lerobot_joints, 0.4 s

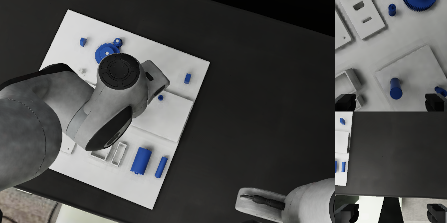R joints 0 -39 -1 -159 0 119 44, 324 -255 306, -2 1 -100, 1 -100 -1, 78. L joints -11 20 -7 -137 5 156 -34, 465 88 76, -3 0 -100, 83 -55 -2, 77. Camera 268 -56 1109, 21 6 -98, 28 -96 0
{"right_j1.pos": -0.1, "right_j2.pos": -38.6, "right_j3.pos": -0.5, "right_j4.pos": -159.0, "right_j5.pos": -0.1, "right_j6.pos": 119.2, "right_j7.pos": 43.9, "right_grip.pos": 100, "left_j1.pos": -11.4, "left_j2.pos": 20.3, "left_j3.pos": -7.1, "left_j4.pos": -137.3, "left_j5.pos": 5.1, "left_j6.pos": 155.6, "left_j7.pos": -34.1, "left_grip.pos": 99}

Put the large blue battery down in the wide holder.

{"right_j1.pos": -0.1, "right_j2.pos": -38.6, "right_j3.pos": -0.5, "right_j4.pos": -159.0, "right_j5.pos": -0.1, "right_j6.pos": 119.2, "right_j7.pos": 43.9, "right_grip.pos": 100, "left_j1.pos": -24.4, "left_j2.pos": 12.5, "left_j3.pos": -3.4, "left_j4.pos": -149.6, "left_j5.pos": 4.0, "left_j6.pos": 161.7, "left_j7.pos": -68.5, "left_grip.pos": 100}
